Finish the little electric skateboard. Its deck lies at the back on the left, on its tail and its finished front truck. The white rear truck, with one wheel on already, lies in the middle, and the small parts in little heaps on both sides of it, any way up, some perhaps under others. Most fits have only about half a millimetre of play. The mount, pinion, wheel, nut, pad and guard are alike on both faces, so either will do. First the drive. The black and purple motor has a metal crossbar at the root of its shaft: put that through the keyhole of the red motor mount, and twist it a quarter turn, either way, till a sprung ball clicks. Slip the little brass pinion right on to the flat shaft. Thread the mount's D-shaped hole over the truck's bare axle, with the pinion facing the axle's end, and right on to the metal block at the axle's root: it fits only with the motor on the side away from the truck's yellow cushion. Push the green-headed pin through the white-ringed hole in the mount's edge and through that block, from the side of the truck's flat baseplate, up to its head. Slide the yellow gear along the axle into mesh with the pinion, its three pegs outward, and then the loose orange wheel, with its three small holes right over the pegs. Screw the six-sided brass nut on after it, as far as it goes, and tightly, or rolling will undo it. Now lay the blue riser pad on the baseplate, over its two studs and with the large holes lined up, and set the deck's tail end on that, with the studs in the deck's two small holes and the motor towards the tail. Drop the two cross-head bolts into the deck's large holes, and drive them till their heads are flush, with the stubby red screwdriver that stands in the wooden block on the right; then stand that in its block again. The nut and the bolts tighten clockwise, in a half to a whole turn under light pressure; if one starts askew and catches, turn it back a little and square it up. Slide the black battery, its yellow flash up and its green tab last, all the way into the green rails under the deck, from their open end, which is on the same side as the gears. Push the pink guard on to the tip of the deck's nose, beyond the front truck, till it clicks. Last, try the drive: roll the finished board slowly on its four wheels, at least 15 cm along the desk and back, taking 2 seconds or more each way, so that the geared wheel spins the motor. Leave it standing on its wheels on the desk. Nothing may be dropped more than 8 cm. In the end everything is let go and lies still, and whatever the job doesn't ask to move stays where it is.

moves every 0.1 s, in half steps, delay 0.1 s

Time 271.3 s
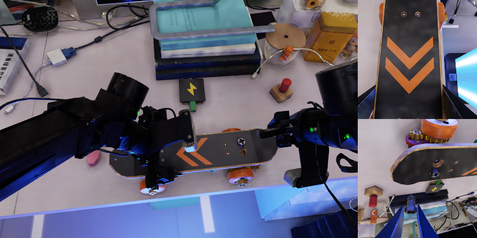C561 R545620312474587543405484474016 L501637304561579506510500401080

R456504477498484480490 L498506500
R464504482500486484490 L498506502
R475494493501492494490 L498506500
R480496500502496500490 L498506500
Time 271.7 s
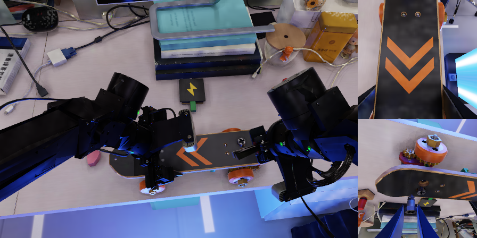C561 R539623307483591537406497465016 L501637304561579506510500401080

R482502500502496502490 L496506502
R480506500502496502490 L496506502
R482504502504496504490 L498506500
R481500504504496504490 L498506500
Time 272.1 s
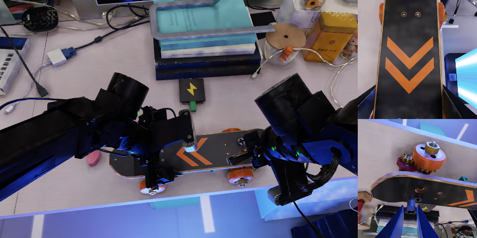C561 R538626306486592536407500464016 L501637304561579506510500401080

R481500504504496504490 L498506500
R480502502504496504490 L498506500
R482500502504496504490 L498506500
R483494504503498506490 L496506502
